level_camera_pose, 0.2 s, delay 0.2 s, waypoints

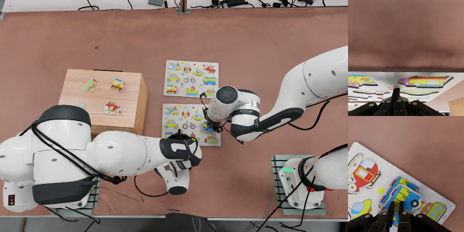R 161 1005 283, -1 100 -2, 52 -1 -86, 12. L 6 1021 254, 2 62 78, -100 1 1, 0. Camera 1041, -2 95 31, 100 2 0
R540751321499600498552499414012 L501755313502562578400501501000

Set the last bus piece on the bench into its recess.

R541751322500600498551499414000 L501762312501565576400500501000
